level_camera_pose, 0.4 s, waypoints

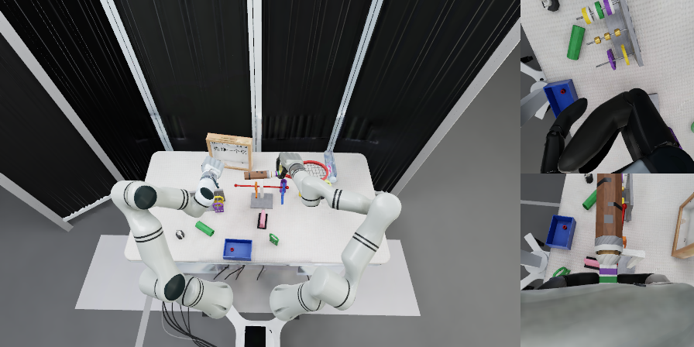R 68 939 639, -58 81 -8, -10 3 99, 19, tips -15 99 106, -32 117 133, -29 87 77, -41 86 60, -60 81 54. L -200 968 628, -2 100 -7, 27 8 96, 46, tips 19 90 118, 42 127 140, 36 84 80, 49 85 63, 64 81 53. Camera 1255, 0 83 56, 100 1 0
R517735410442581492490503599019t500500500i500500500m500500500r500500500l500500500 L450742407498600493527508596046t500500500i500500500m500500500r500500500l500500500

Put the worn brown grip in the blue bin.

R517735410442581492490503599000 L489726408531595496493506600052t500500499
